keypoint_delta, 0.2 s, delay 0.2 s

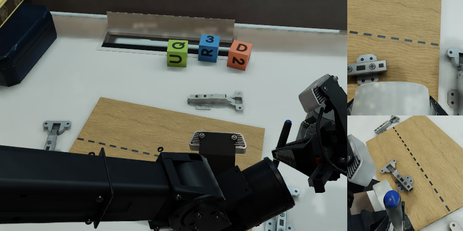R 157 423 324, -74 53 40, 60 28 75, 9. L 69 519 314, 15 75 64, 99 -7 -14, 64. Camera 613, 0 73 69, 100 0 0

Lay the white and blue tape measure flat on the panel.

R480519534514518500507528466 L437432601449547433532550389
